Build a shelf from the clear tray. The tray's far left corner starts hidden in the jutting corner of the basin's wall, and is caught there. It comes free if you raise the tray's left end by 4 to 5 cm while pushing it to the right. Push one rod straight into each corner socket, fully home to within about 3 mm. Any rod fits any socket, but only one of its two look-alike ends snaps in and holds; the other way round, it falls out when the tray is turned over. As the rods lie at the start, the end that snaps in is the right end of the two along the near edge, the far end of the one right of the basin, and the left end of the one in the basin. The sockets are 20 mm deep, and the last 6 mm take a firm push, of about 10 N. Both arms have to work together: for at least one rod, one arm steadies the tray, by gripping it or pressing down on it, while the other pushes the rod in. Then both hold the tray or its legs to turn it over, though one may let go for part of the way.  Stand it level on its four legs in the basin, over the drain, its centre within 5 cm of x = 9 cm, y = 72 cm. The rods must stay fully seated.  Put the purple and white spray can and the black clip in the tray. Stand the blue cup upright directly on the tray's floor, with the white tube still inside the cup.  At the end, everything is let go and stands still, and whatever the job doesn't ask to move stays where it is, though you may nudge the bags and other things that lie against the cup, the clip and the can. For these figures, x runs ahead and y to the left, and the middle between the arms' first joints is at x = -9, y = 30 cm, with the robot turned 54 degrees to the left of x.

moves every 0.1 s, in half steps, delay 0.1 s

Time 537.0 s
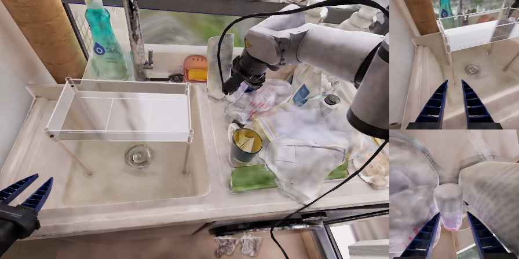C556 R558621382508592538429478567058e570535294 L430612285517544588598502480029e408550165

R495524497
R494522499
R493520496
R493516493
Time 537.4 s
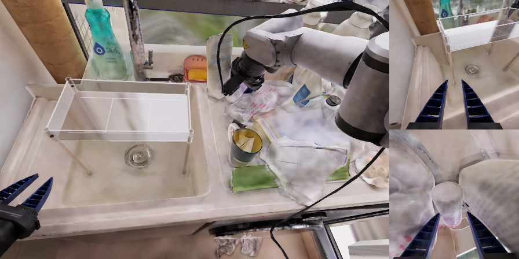C556 R558623383508592538429478567058e568537294 L430612285517544588598502480029e408550165

R494514491
R494514491
R492512490
R492512490
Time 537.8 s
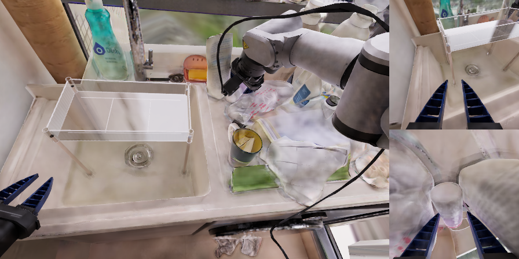C556 R558624383508592538429478567058e567538294 L430612285517544588598502480029e408550165

R494512491
R494512491
R494512491
R494512491499498502460
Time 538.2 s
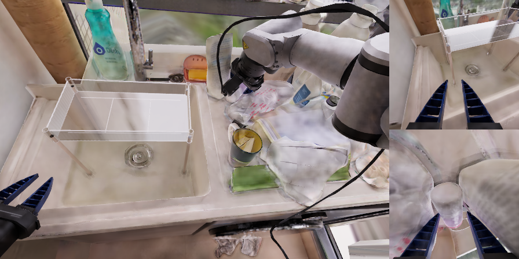C556 R558624383508592538429478567058e567538294 L430612285517544588598502480029e408550165

R494512491499498502460
R494506494499500502460
R494506494497500501460
R494506494497500501460
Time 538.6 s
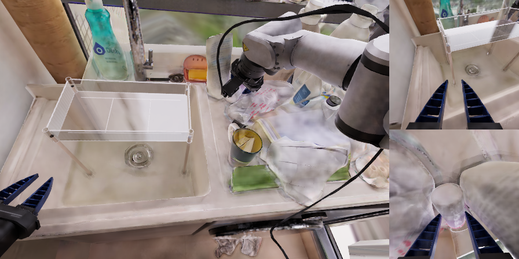C556 R558624383508592538428478566050e568538294 L430612285517544588598502480029e408550165

R494506494
R494508494
R494508494
R494506494
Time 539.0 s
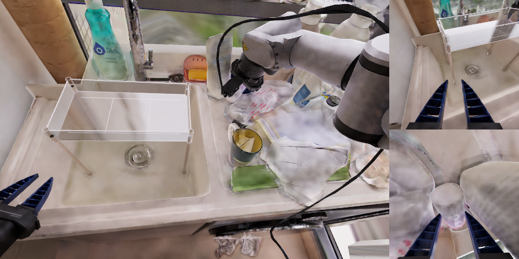C556 R558624383508592538429479567050e570536294 L430612285517544588598502480029e408550165

R494506494
R494506494
R494506494
R494506494
R494506494
R490462475
R485418456
R483390455
R476392452
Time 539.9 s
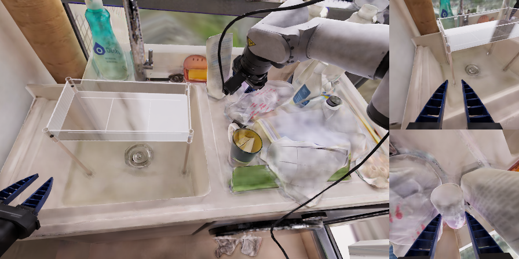C556 R557612375508593536430480568050e579527292 L430612285517544588598502480029e408550165

R466400444503494502490
R461404441503492502490
R444420435505488503490e537460478
R428436430507484504490e530472481
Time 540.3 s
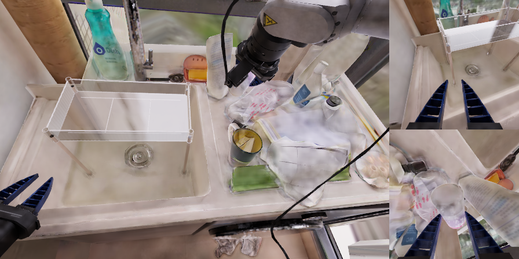C556 R550594362507592538427478565050e588515289 L430612285517544588598502480029e408550165

R418450424506480506490
R420452425509480505490
R420452425509480505490
R419454422509478505490
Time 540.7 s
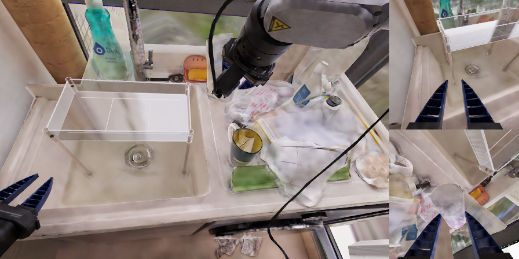C556 R534585346499591542420473554050e591510286 L430612285517544588598502480029e408550165

R413456428509480505490
R408458432509480505490
R394470451507478504490
R385480469508480502490
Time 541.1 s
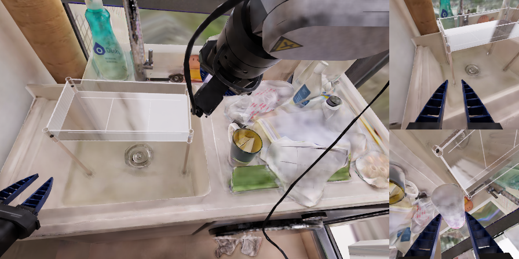C556 R516578332490588546415469542050e585506288 L430612285517544588598502480029e408550165

R378490484507482504490e413480524
R376494492507482504490e409482519
R380496496507484504490
R377496494507484504490
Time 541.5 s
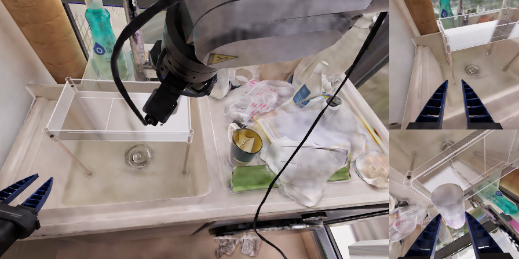C556 R492578330483586548411465530050e568504292 L430612285517544588598502480029e408550165

R377498494507484504490
R375496493507484504490
R381510495504484505490
R382520498504486505490
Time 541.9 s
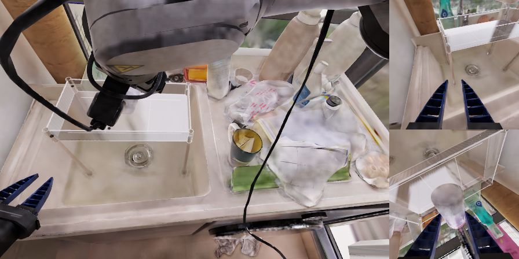C556 R471578329476584549410463520049e552507293 L430612285517544588598502480029e408550165

R409556503503492502490
R430586506
R467562503
R488520500
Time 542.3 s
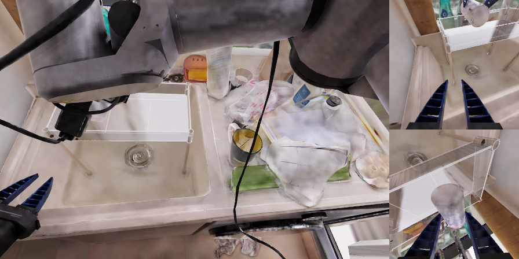C556 R454591330473583549409462515049e537515291 L430612285517544588598502480029e408550165

R496498502
R494498499
R495498497
R495498497
R495498497
R496498500
R496498500
R497498498
R497498498
R496498500
R497498501
hold
R497498498
R497498498
R496498500
hold
hold
R497498498
R497498498
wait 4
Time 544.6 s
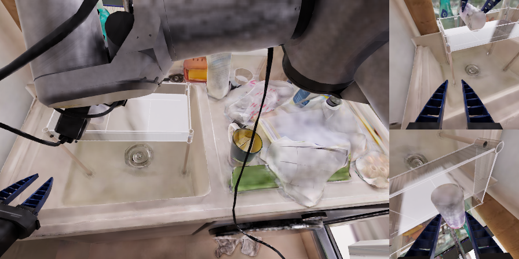C556 R454591330473583549409461515049e536516291 L430612285517544588598502480029e408550165

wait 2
R500504500
R500510500
R500516500
R503518499
R502516501
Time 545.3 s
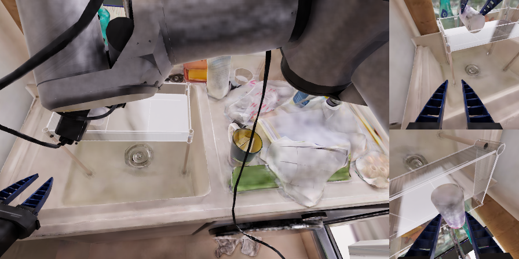C556 R453592330472582550409461514049e536517291 L430612285517544588598502480029e408550165

R502516501
R503516499
R504518500
R503514499
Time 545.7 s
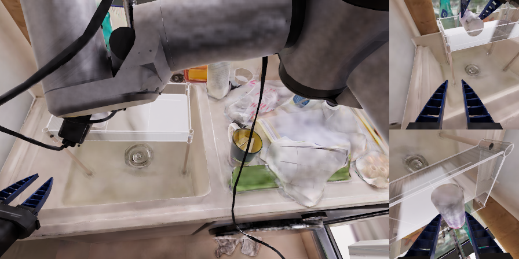C556 R453595330472582550409461515049e535518291 L430612285517544588598502480029e408550165

R501512498
R501512498
R500500500
R500500500
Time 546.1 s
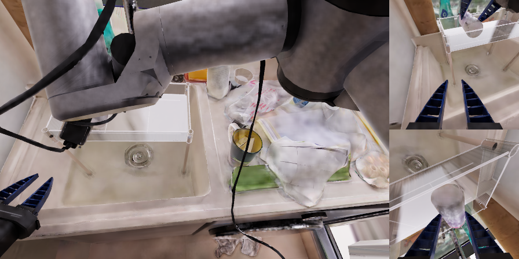C556 R453596330472582550409461515049e535519291 L430612285517544588598502480029e408550165

hold
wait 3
R502506501
R502508501
R501510498
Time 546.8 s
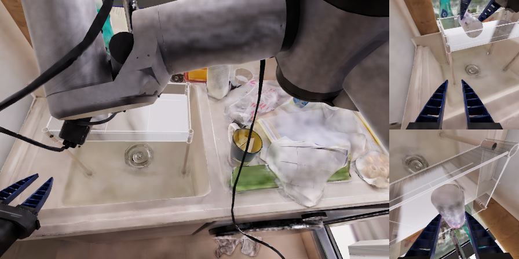C556 R453596331472582550409461515049e535519291 L430612285517544588598502480029e408550165

R501512498
R501510498
R501508498
R502506497
